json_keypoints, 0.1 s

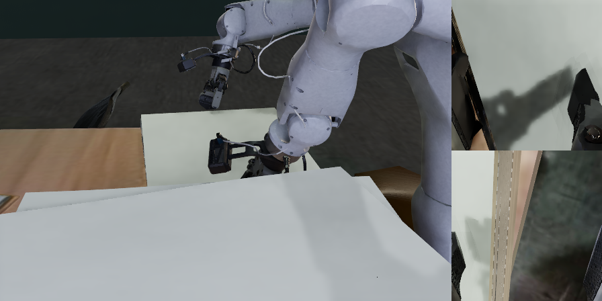R 446 -564 50, 28 39 -88, 22 -91 -34, 85. L 395 -41 46, 39 -40 -83, -8 -91 40, 63. Camera 499 988 579, -6 -92 -39, -100 6 0
{"right": {"points": [412.4, -610.7, 154.9, 434.6, -515.4, 67.7, 458.0, -611.8, 32.0]}, "left": {"points": [348.0, 7.3, 144.9, 391.5, -78.9, 62.3, 398.3, -3.1, 28.7]}}

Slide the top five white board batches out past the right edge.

{"right": {"points": [412.3, -610.8, 154.7, 434.6, -515.5, 67.5, 457.9, -611.7, 31.9]}, "left": {"points": [344.6, -5.6, 147.2, 388.1, -92.9, 66.8, 395.6, -21.4, 32.6]}}
